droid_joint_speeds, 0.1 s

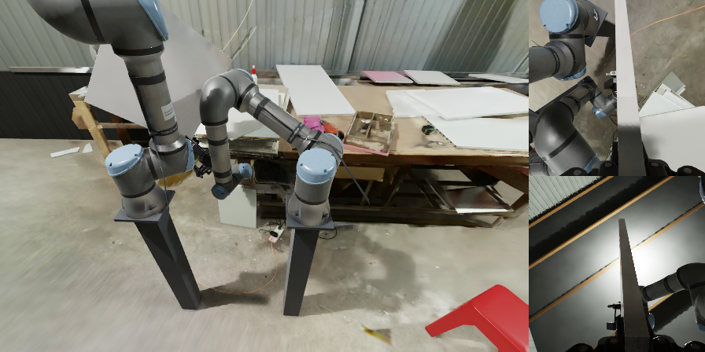R joints -24 -154 -116 -26 248 54, 265 211 1012, -17 52 84, -83 -53 16, 17. L joints -59 -84 -43 -151 81 -90, 306 287 1493, -5 -21 -98, 85 50 -15, 17. Camera -571 -171 1483, 78 4 -62, 5 -100 0

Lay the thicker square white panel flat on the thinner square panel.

[-0.03, 0.16, -0.20, -0.14, -0.03, -0.12, 1.00, 0.14, -0.11, 0.16, -0.18, -0.06, 0.28, 1.00]
